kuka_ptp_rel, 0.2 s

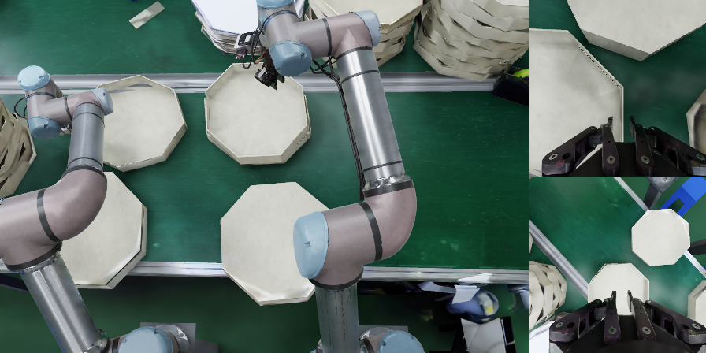R joints 104 -55 38 -73 -91 -32, 669 -6 360, 1 -1 -100, -73 68 -1, 24. L joints 107 -46 70 -113 -90 -2, 679 654 46, -1 0 -100, -33 94 0, 35. Camera 2 -7 1334, 38 3 -93, 2 -100 -2

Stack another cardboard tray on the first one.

R: GRIP(24.4)
L: PTP_REL {A1 0.00, A2 0.16, A3 0.14, A4 -0.30, A5 0.00, A6 0.00}
